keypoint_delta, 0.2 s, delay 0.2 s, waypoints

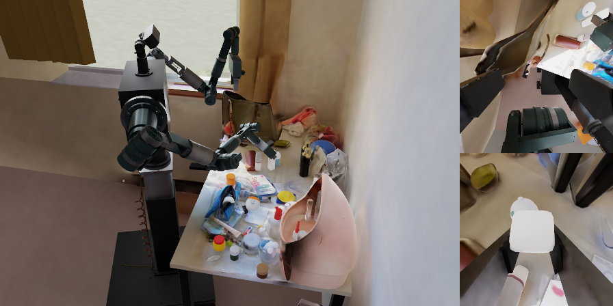R 221 1072 1546, 55 77 33, 51 1 -86, 29. L 26 784 1794, 0 100 -2, 15 -2 -99, 80. Camera 1162, 0 56 83, 100 0 0

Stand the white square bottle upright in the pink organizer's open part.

R501422411501501497497501505 L500500499501500500501500500
